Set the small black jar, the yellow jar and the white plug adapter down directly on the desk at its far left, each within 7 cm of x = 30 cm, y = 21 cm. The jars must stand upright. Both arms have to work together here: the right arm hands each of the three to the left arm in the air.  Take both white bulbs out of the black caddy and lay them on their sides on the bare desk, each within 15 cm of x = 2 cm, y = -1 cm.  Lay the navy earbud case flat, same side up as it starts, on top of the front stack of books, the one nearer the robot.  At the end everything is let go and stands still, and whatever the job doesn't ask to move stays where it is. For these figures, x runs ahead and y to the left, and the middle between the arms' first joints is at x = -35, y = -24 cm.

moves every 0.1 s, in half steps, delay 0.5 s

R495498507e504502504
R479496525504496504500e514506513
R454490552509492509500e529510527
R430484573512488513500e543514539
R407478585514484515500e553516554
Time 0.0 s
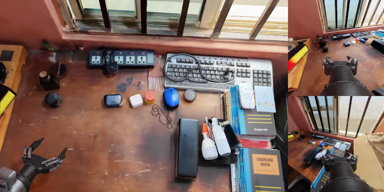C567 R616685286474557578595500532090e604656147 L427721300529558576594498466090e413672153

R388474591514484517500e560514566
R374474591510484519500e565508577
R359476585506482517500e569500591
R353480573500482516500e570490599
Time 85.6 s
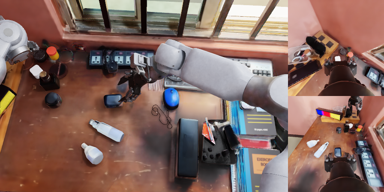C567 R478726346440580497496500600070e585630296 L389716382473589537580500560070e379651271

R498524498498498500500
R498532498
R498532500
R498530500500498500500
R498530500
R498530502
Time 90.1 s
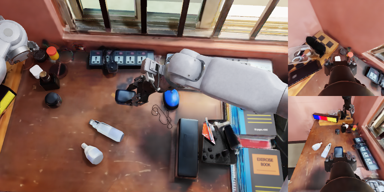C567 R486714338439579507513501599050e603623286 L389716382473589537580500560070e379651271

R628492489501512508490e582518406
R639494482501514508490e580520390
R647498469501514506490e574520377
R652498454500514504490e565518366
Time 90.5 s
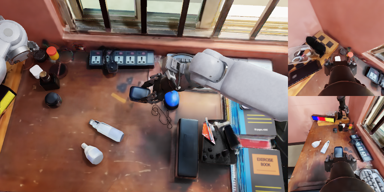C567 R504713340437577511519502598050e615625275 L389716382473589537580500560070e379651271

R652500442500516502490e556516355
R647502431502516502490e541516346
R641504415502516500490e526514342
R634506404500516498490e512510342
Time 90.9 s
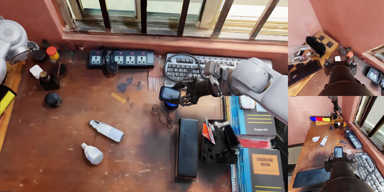C567 R533712336435573518528502596050e630628253 L389716382473589537580500560070e379651271

R623506399498516498490e497506347
R613508394498514496490e483502355
R598508392497512494490e472502362
R584508392497512494490e463500371
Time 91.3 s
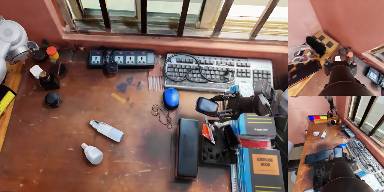C567 R564712322437573526539501592050e639631223 L389716382473589537580500560070e379651271

R571506397497512492490e459496386
R559506405495512493490e456496400
R545504418495508494490e459496420
R533504434498506496490e465496438
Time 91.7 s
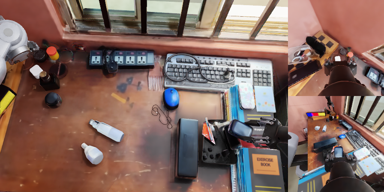C567 R586713303441575531547501588050e638632196 L389716382473589537580500560070e379651271

R523502451498506496490e471496455
R512502468e483496474
R505500487e493498491
R502500496
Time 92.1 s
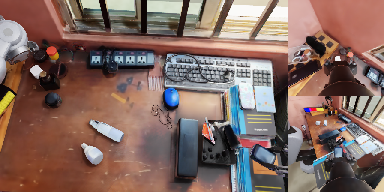C567 R601715281448579533554501584050e629632172 L389716382473589537580500560070e379651271

R502500498
hold
R502502498
hold
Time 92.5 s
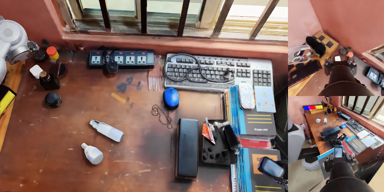C567 R604715274450580534557500582050e625632165 L389716382473589537580500560070e379651271

R502512498
R502524498
R502532498
R502532498
R502532498
R504532498e505514506
R504524498e502514504
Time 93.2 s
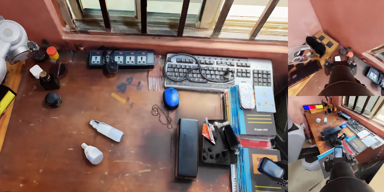C567 R604717274450580534556500583050e625631165 L389716382473589537580500560070e379651271

R502520502
R502524502
R502516500500500500516
R502506502500500500516
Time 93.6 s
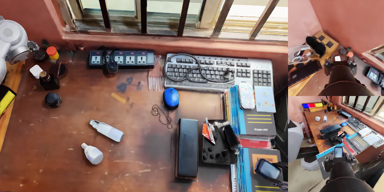C567 R604724273450580534556500583050e626632167 L389716382473589537580500560070e379651271

R502504502500500500513
hold
hold
hold
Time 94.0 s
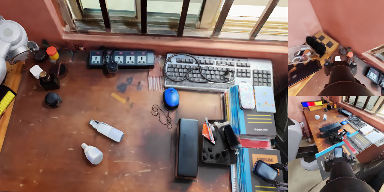C567 R604727273450580534556500583051e627633167 L389716382473589537580500560070e379651271

hold
R500474500
R500448500
R498434502500500500525
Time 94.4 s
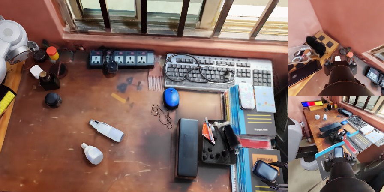C567 R604727274450580534556500583065e627633167 L389716382473589537580500560070e379651271

R498432502500500500525
R498432502502500500517
R498432502502500500505
R498460502
R498486504
hold
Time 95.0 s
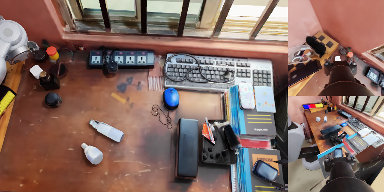C567 R605716273450580533556502583085e625633165 L389716382473589537580500560070e379651271

hold
hold
hold
hold
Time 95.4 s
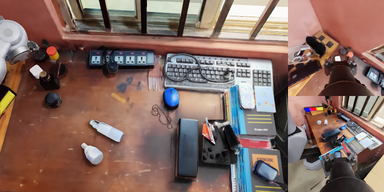C567 R605708274450580534557501582089e624633163 L389716382473589537580500560070e379651271

hold
hold
hold
hold
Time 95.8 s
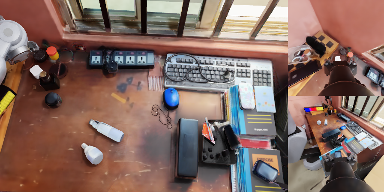C567 R605708274450580534557501582089e624633163 L389716382473589537580500560070e379651271

hold
hold
hold
hold
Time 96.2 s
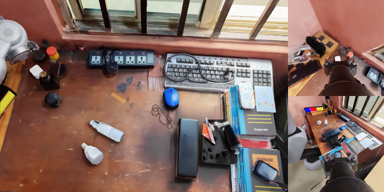C567 R604708274450580534557501582089e624633163 L389716382473589537580500560070e379651271

hold
hold
hold
hold
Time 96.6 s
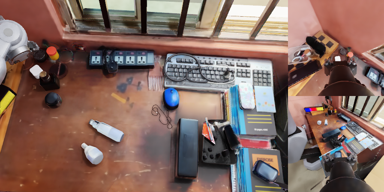C567 R604708274450580534557501583089e624633163 L389716382473589537580500560070e379651271

done
